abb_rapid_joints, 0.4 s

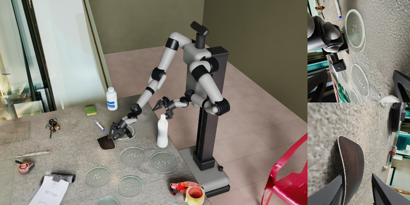R joints -25 -20 -29 -34 -79 8 -4, 622 116 39, 79 36 -50, 46 19 87, 39. L joints -4 64 -83 -145 -74 67 -9, 298 80 120, 83 -14 -53, -53 10 -85, 89. Camera 840 1496 1251, -28 -78 -56, -94 34 0
T_ROB_R: MoveAbsJ [-24.7,-19.8,-29.2,-34.4,-79.3,7.7,-4.3], vmax, fine, tool0;
T_ROB_R: g_MoveTo 38.9;
T_ROB_L: MoveAbsJ [-3.6,63.6,-82.9,-144.6,-74.1,67.4,-9.1], vmax, fine, tool0;
T_ROB_L: g_MoveTo 88.8;

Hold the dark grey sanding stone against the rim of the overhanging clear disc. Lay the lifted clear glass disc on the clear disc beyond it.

T_ROB_R: MoveAbsJ [-29.8,-2.4,-58.5,-53.8,-48.8,21.1,-4.1], vmax, fine, tool0;
T_ROB_R: g_MoveTo 40.4;
T_ROB_L: MoveAbsJ [-6.9,63.1,-85.3,-143.6,-69.8,68.4,-6.1], vmax, fine, tool0;
T_ROB_L: g_MoveTo 90.0;
